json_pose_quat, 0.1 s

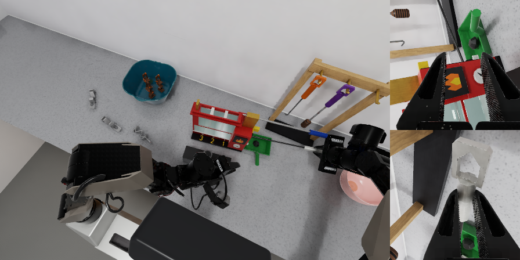R 512 -309 87, 44 17 -88, -86 -19 -47, 16. L 311 -53 132, 61 -69 -39, -35 21 -91, 31. Camera 128 4 727, 38 18 -91, 42 -91 0
{"right": {"position": [0.512, -0.309, 0.087], "rotation": [0.209, -0.760, 0.603, -0.125], "gripper": 0.016}, "left": {"position": [0.311, -0.053, 0.132], "rotation": [0.164, -0.343, 0.760, -0.527], "gripper": 0.031}}

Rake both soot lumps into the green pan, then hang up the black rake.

{"right": {"position": [0.514, -0.324, 0.087], "rotation": [0.209, -0.759, 0.604, -0.125], "gripper": 0.000}, "left": {"position": [0.311, -0.052, 0.132], "gripper": 0.030}}
